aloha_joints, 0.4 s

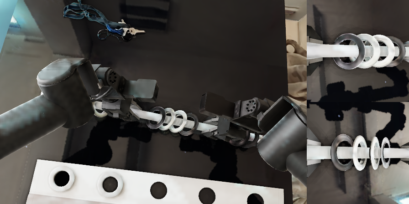R joints -30 -43 54 -104 3 43 55, 395 -132 24, 4 42 -91, 100 -8 0, 22. L joints -39 36 -62 -94 -6 36 -61, 414 78 25, -4 -42 -91, -100 9 0, 22. Camera 144 27 857, 35 0 -94, 11 -99 4
[-0.683, 0.630, -1.087, -1.648, -0.105, 0.632, -1.069, 0.21, -0.518, -0.757, 0.938, -1.820, 0.046, 0.749, 0.964, 0.21]

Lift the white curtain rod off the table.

[-0.727, 0.642, -1.094, -1.702, -0.137, 0.730, -1.123, 0.00, -0.542, -0.729, 0.917, -1.763, 0.020, 0.683, 0.991, 0.00]
